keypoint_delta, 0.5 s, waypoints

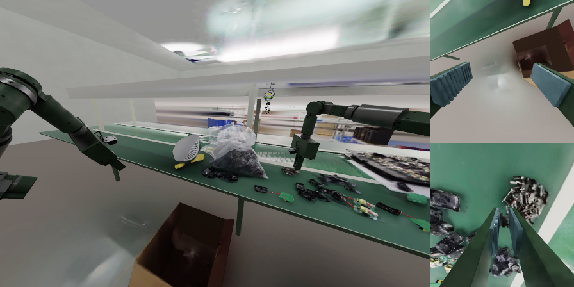R 415 294 539, -1 100 2, 24 -2 97, 13. L -375 203 408, -2 82 57, 79 36 -50, 86. Base. Camera 351, 0 31 95, 100 -1 0

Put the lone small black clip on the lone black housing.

R333503429497501506501501492 L500500500500500500500500500 B500500500
